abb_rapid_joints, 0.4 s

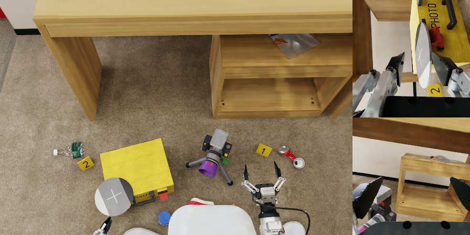R joints -110 82 36 138 2 8 -1, 371 -228 520, 100 5 7, 4 -99 13, 98. L joints 56 -29 68 -65 21 7 -87, 234 358 169, 91 -39 -12, -10 8 -99, 45. Camera -8 50 1581, 47 1 -88, 0 -100 -1
T_ROB_R: MoveAbsJ [-109.8,81.7,36.3,138.1,1.7,8.5,-1.0], vmax, fine, tool0;
T_ROB_R: g_MoveTo 98.2;
T_ROB_L: MoveAbsJ [55.7,-29.4,68.4,-65.3,21.2,7.1,-87.1], vmax, fine, tool0;
T_ROB_L: g_MoveTo 45.3;

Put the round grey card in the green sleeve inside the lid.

T_ROB_L: MoveAbsJ [74.3,-35.1,42.6,-58.8,26.4,1.7,-87.5], vmax, fine, tool0;
T_ROB_L: g_MoveTo 44.6;
